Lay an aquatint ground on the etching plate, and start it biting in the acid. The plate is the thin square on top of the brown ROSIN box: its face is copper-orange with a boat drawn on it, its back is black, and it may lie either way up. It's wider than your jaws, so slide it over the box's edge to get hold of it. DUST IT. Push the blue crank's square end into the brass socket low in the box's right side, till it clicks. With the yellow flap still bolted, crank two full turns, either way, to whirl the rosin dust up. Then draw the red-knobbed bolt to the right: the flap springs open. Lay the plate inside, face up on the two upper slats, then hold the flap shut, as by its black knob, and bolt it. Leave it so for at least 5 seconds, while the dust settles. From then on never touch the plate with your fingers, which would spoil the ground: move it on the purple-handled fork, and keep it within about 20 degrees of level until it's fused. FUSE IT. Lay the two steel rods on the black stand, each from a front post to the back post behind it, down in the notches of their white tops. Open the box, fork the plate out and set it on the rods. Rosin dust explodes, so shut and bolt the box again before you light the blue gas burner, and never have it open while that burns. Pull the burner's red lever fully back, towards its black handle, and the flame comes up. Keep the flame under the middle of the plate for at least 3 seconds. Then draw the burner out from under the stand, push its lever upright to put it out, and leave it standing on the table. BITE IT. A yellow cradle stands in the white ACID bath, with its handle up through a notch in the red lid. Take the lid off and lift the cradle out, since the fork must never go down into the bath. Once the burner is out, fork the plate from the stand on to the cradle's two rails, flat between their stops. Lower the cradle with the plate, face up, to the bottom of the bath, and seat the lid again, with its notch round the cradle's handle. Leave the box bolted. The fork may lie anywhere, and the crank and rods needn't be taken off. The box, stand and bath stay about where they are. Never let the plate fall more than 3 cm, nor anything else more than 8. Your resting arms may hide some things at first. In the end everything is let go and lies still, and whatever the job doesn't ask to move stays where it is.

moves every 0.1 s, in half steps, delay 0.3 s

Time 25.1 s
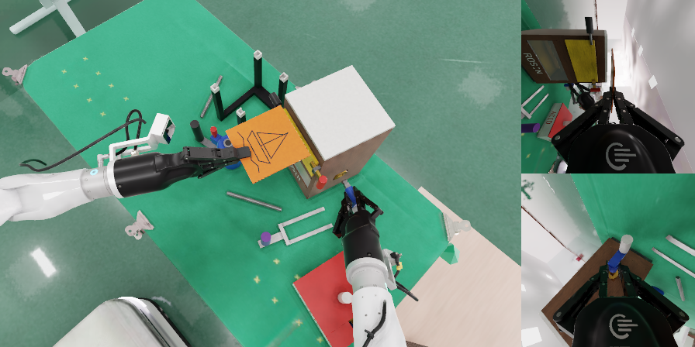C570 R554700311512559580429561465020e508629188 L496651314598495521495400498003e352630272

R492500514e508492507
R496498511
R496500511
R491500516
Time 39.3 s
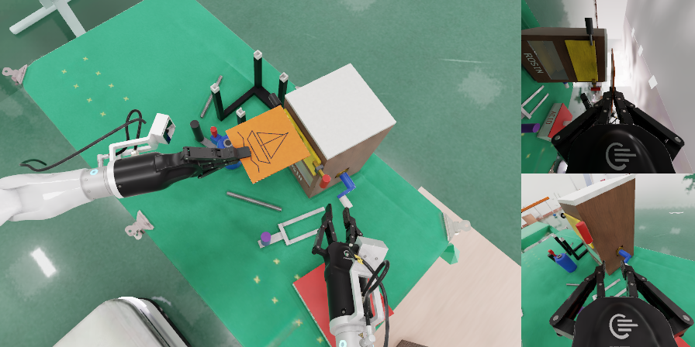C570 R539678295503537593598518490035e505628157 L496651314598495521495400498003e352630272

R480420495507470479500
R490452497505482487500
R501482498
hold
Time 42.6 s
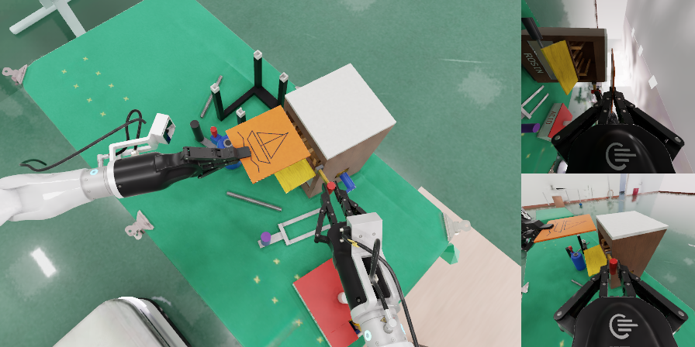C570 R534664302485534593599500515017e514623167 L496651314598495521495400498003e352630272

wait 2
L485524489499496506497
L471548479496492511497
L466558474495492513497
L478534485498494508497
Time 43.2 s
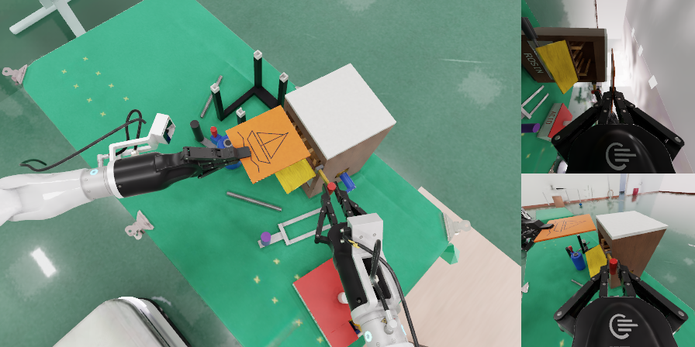C570 R534664302485534593599500515017e514623167 L495652314598496522497400498003e351630270

L502524501
L517522510
L522522510
L519516506
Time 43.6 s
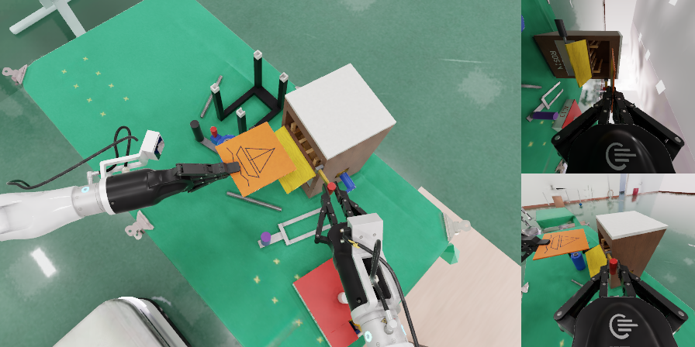C570 R534664302485534593599500515017e514623167 L491661311597503526503400500003e349630265

L516514504499500502497
L511510504
L511508504
L511510504
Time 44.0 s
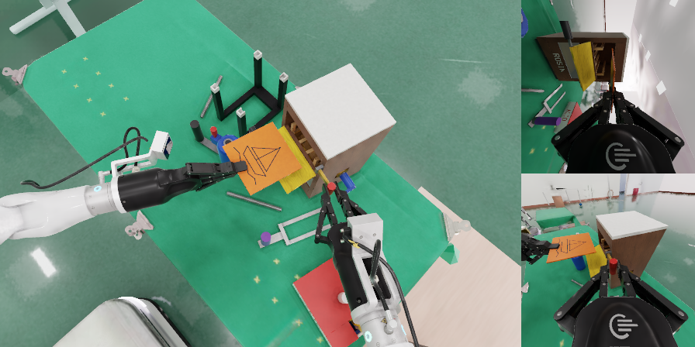C570 R534664302485534593599500515017e514623167 L494666313596504526504400500003e354633266

L511510501
L511508501
L507504499
L504500498
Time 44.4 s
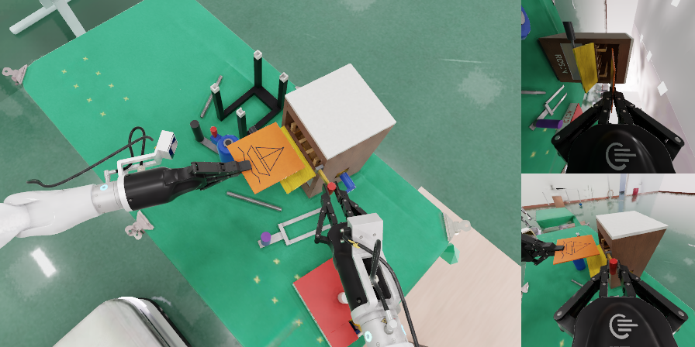C570 R534664302485534593599500515017e514623167 L496668314596504526504400501003e356634267

hold
hold
L517502507
L531504518
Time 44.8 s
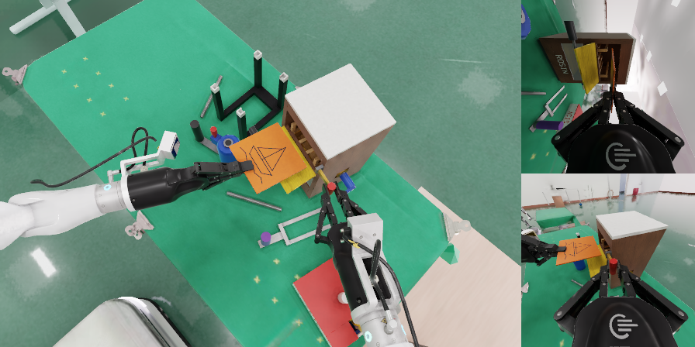C570 R534664302485534593599500515017e514623167 L497668314596504526504400501003e358635268

L545502526500502500497
L550502529
L556500531
L558502531
L558502531
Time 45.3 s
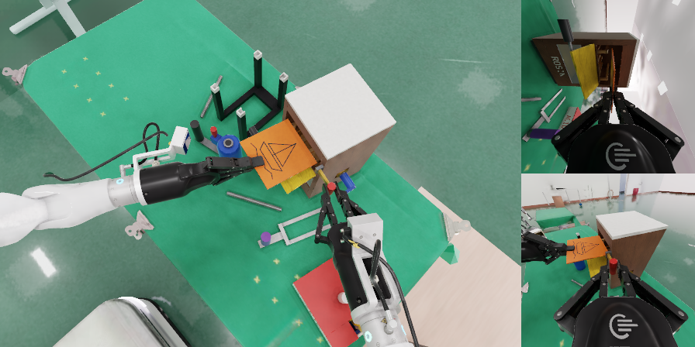C570 R534664302485534593599500515017e514623167 L505669319597504525504400501003e364636272

L558502531
L555502529
L550500526
L538500519
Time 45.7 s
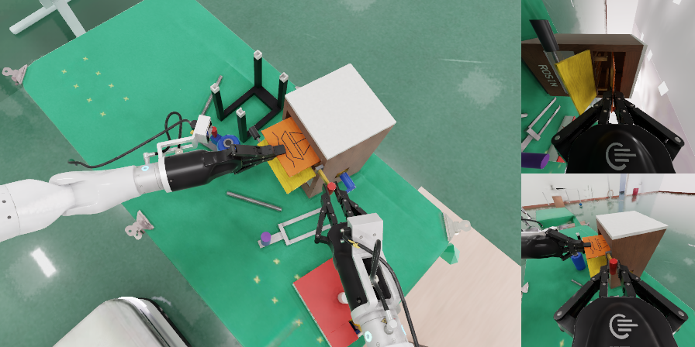C570 R534664302485534593599500515017e514623167 L517670325597504525504400500003e375637277

L527500513
L524504511
L524502511
L524500511
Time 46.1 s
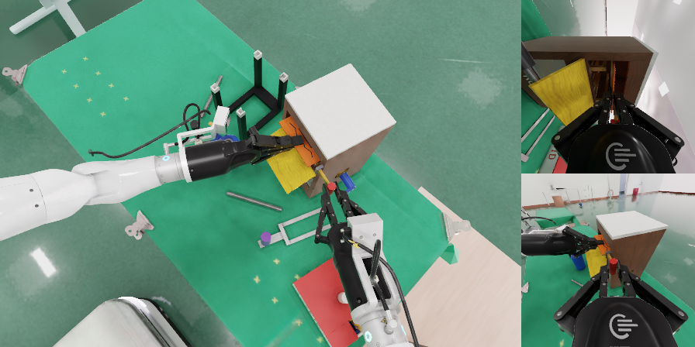C570 R534664302485534593599500515017e514623167 L524670330597504525504400500003e384638281

L525502509e529492521
L524504511e534490521
L523502516
L515504511498500499514
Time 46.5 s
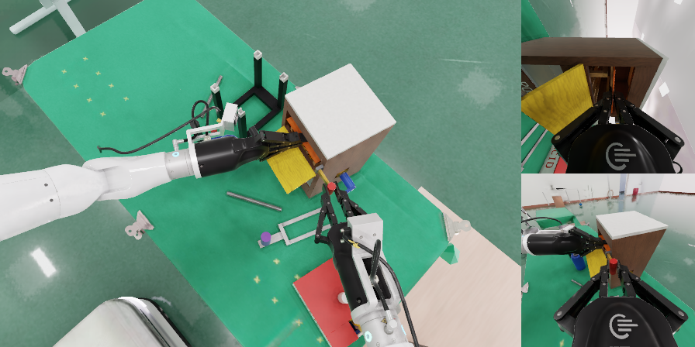C570 R534664302485534593599500515017e514623167 L529671332597504525505400500003e390637284

L506504501497500501513
L501508498499500502511
L498510499
L485510494
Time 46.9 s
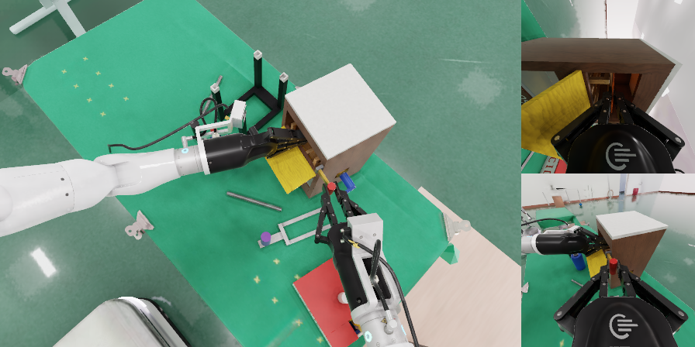C570 R534664302485534593599500515017e514623167 L532672333597504525504400501013e394636286

L476502486
L467508486
L464508491
L454506488496498507500e430496497
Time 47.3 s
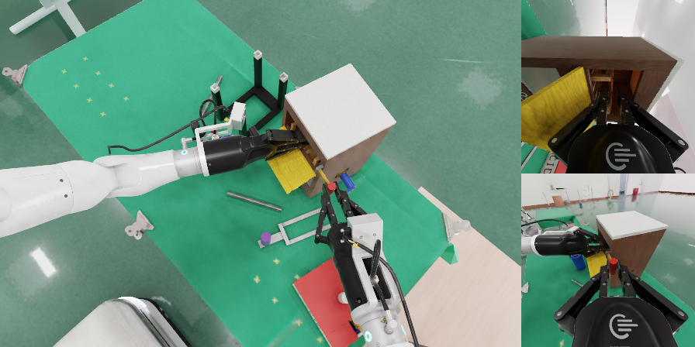C570 R534664302485534593599500515017e514623167 L531672331597504524504400501015e392636285

L442508488494498510500e409490499
L444516501489498524520
L453520517486496533520
L456512528484502532514
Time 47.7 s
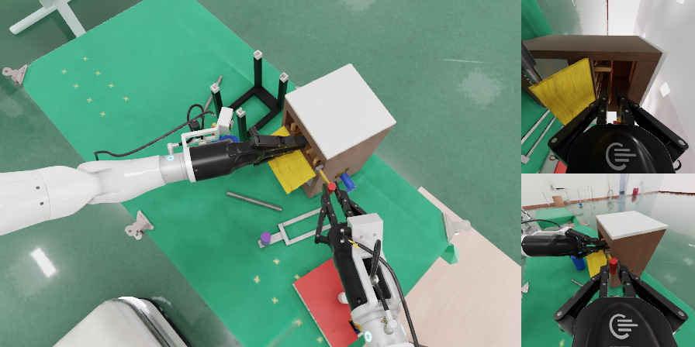C570 R534664302485534593599500515017e514623167 L522672328597508525507400503015e380635286

L450522527480510532500
L451518534481512530500
L456510533483514530500
L463510525484512532500
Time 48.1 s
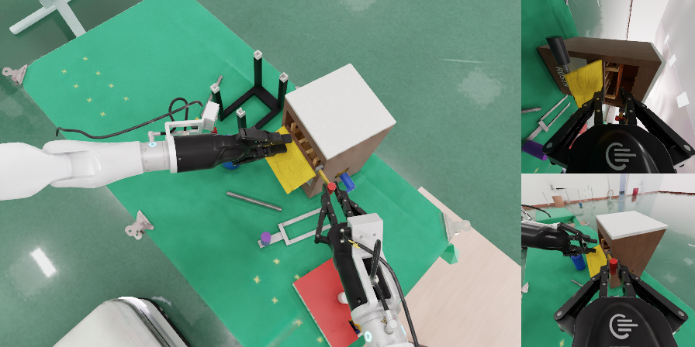C570 R534664302485534593599500515017e514623167 L514676330593532519529406517035e368621300

L466506531485506535500
L467506530487502536500
L467506525487500539500e592340549
L467504525492496539500e608340529
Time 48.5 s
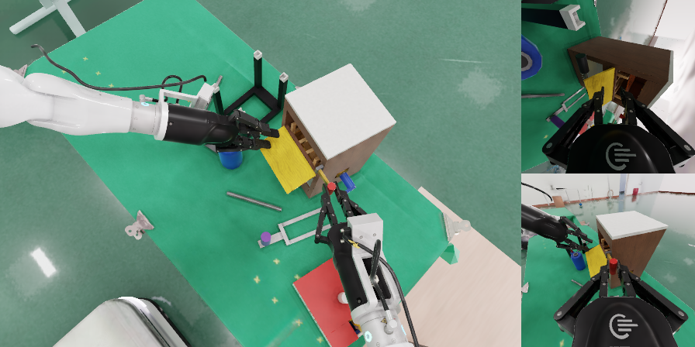C570 R534664302485534593599500515017e514623167 L507678334585553506549417526035e374592322

L468502528495494541500e623346505
L468502528496488539500e618368486
L474500522505494532500
L480504514506496522500
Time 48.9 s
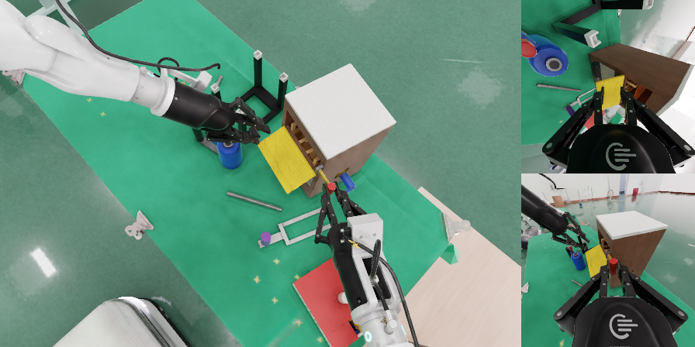C570 R534664302485534593599500515017e514623167 L501680338568573502568436537035e392565329

L484504507500496516500
L483506506499496513500
L488502509500498512500
L489502507499496511500
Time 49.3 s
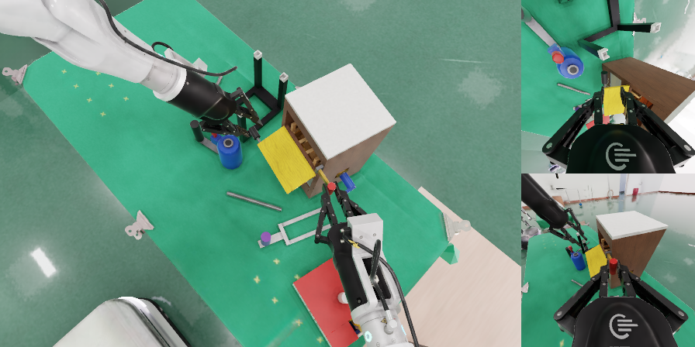C570 R534664302485534593599500515017e514623167 L496681341553584506576449540035e409548325

L490502510499496511500
L490502510499498511500
L494502506501500507500
hold
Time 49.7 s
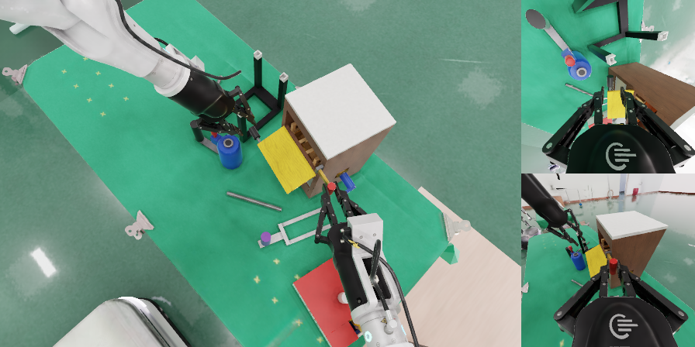C570 R534664302485534593599500515017e514623167 L493681343546588506579456542035e418544321

Le487502507
Le486502508
hold
hold
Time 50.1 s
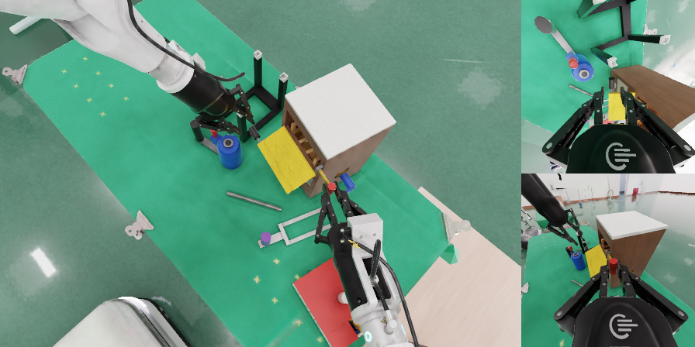C570 R534664302485534593599500515017e514623167 L493681343543590506580458544035e422543319

hold
hold
hold
hold
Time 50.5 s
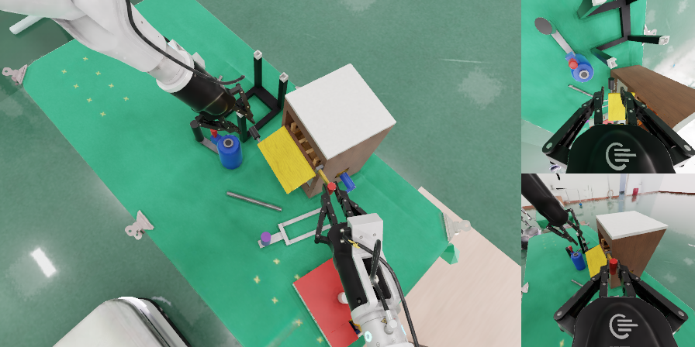C570 R534664302485534593599500515017e514623167 L492682344543590507580458542035e420543319

hold
hold
hold
L511520501
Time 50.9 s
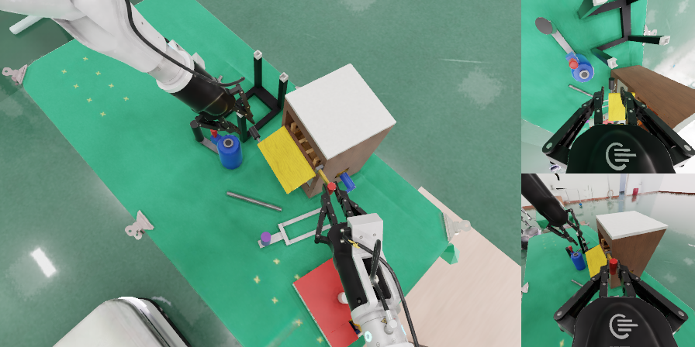C570 R534664302485534593599500515017e514623167 L493682343543590507580458542035e420543320

L521540503
L524544502
L524538502
L521528500e503534506
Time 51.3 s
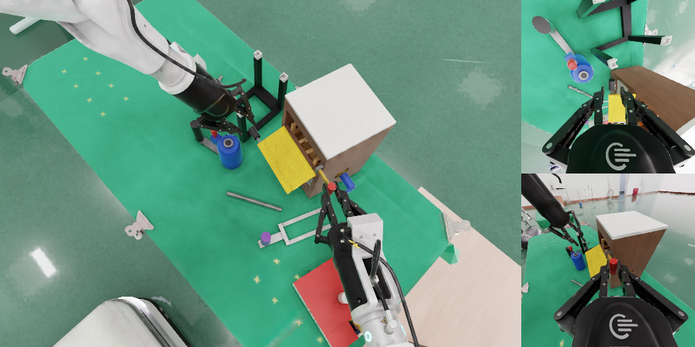C570 R534664302485534593599500515017e514623167 L494686344543590507580458542035e422546320

L515522497e498528508
L507510504503504499464
L502502505501500498464
L502498505501500498476
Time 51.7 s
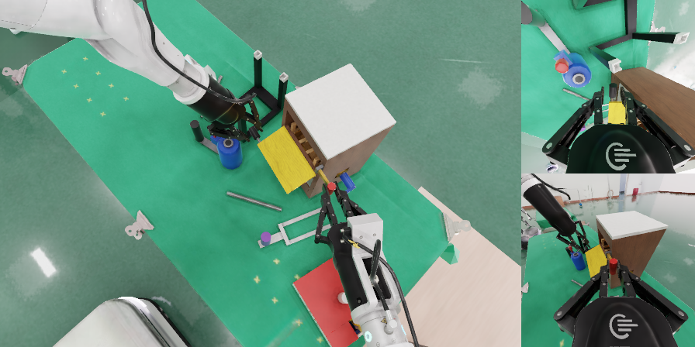C570 R534664302485534593599500515017e514623167 L498692343543590506580458543035e424553321

L500500504500500500484
L500500504500500500484
L500498504502500501484
L495488502
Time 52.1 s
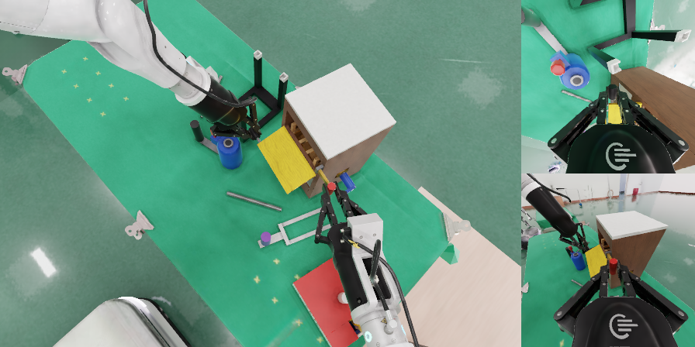C570 R534664302485534593599500515017e514623167 L498693344544590506580458543017e423555321

L491476500
L489460499
L492450498
L501440503
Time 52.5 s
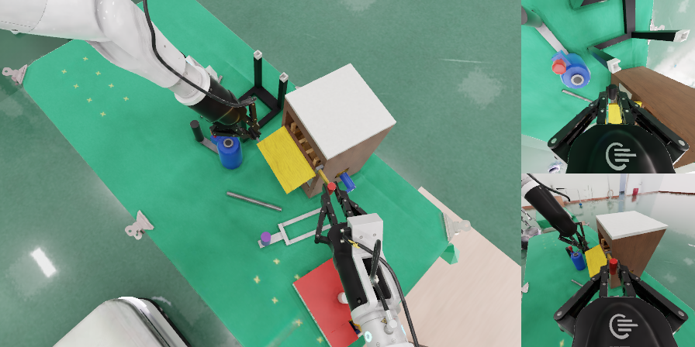C570 R534664302485534593599500515017e514623167 L497691343544590507580458542017e423552321

L508434507
L520436514
L527442517e499478493
L532454520e501494498
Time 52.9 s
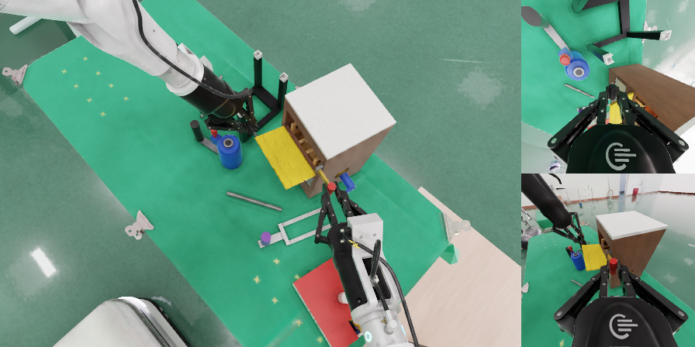C570 R534664302485534593599500515017e514623167 L497679343544590506580458543017e422544319

L537460523
L530474519
L520486514
L513492510
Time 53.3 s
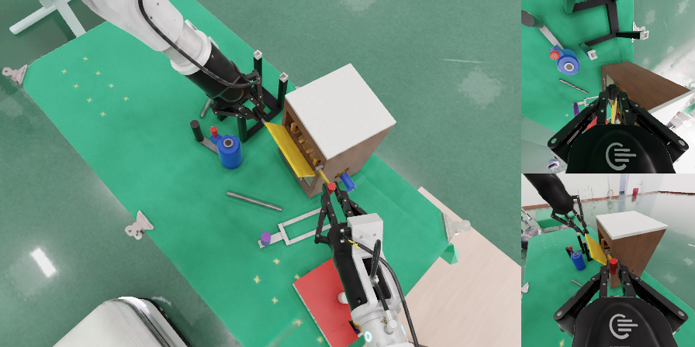C570 R534664302485534593599500515017e514623167 L503670346544590506580458543017e423540317

L513492510e495514509
L508496507e489512512
L508496507
L509496508
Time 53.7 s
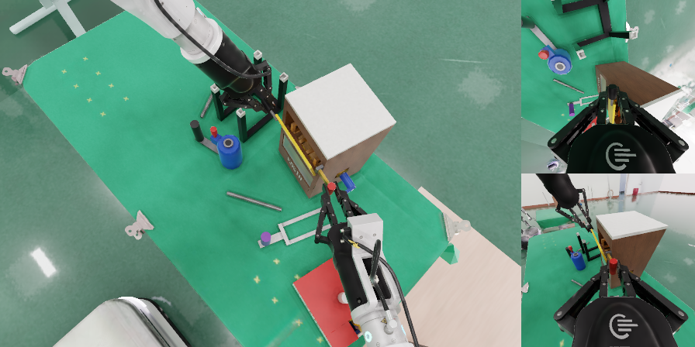C570 R534664302485534593599500515017e514623167 L507668348543590507580458543017e425541317

L511494509
L506496506
L504498505
L502498504
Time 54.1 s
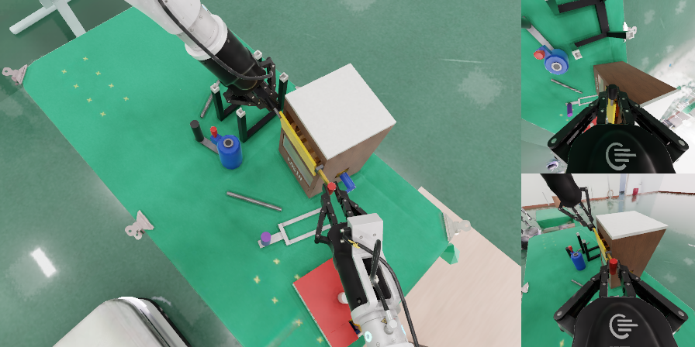C570 R534664302485534593599500515017e514623167 L508667349544590506580458543017e424543318

hold
hold
hold
hold
